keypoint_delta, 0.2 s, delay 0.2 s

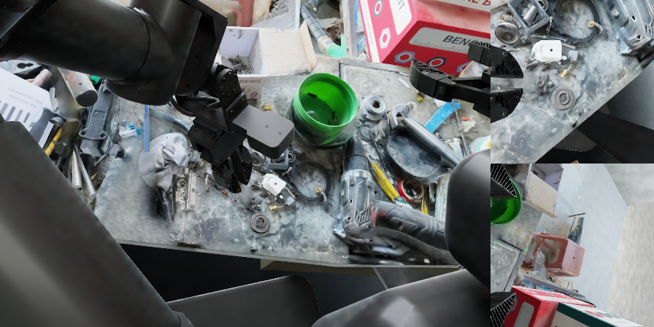R 381 460 392, -30 57 76, 92 -2 38, 105. L 111 671 247, 35 90 -27, -61 0 -79, 12. Camera 702, 17 91 38, 98 -18 0

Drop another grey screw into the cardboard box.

L503513496497500497502500504
